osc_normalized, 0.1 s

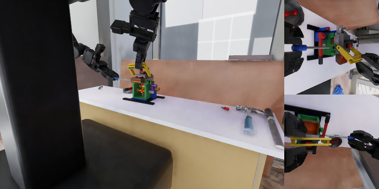R 236 -31 196, 57 48 -66, 72 10 69, 21. L 270 183 104, 7 -85 -52, -100 -7 -1, 16. Camera -368 -459 231, 80 55 -25, 57 -82 0

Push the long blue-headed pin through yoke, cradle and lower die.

[0.002, -0.001, -0.014, 0.000, 0.000, 0.000, 1.00, 0.000, 0.000, 0.000, 0.000, 0.000, 0.000, 1.00]
